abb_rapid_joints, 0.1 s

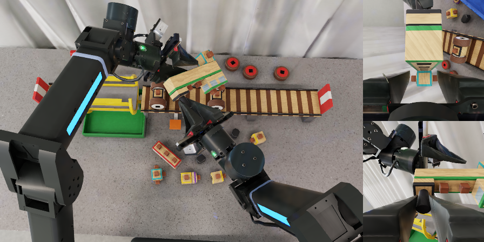R joints 30 107 32 77 -8 -153, 386 -3 291, 79 61 2, 56 -70 -44, 16. L joints -14 134 118 -46 55 -31, 484 -13 282, 6 -86 -50, -3 50 -87, 46. Camera 150 3 845, 33 1 -94, -1 -100 -1
T_ROB_R: MoveAbsJ [29.6,106.9,31.7,77.1,-7.9,-153.3], vmax, fine, tool0;
T_ROB_R: g_MoveTo 16.1;
T_ROB_L: MoveAbsJ [-13.6,133.9,117.5,-45.9,55.1,-31.4], vmax, fine, tool0;
T_ROB_L: g_MoveTo 45.8;

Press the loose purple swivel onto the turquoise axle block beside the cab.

T_ROB_R: g_MoveTo 0.0;
T_ROB_L: MoveAbsJ [-15.0,135.2,117.9,-44.5,54.8,-33.6], vmax, fine, tool0;
T_ROB_L: g_MoveTo 46.9;
